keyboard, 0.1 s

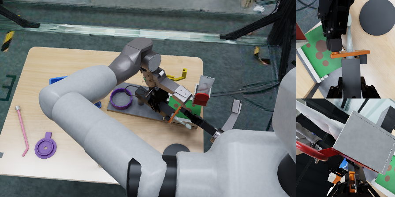R 127 986 509, -77 -1 63, 30 88 38, 11. L 48 1008 539, 20 97 -16, -64 1 -77, 35. Camera 1115, 0 87 49, 100 0 0

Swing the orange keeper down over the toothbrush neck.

R> f1 k1 x11 L> x5
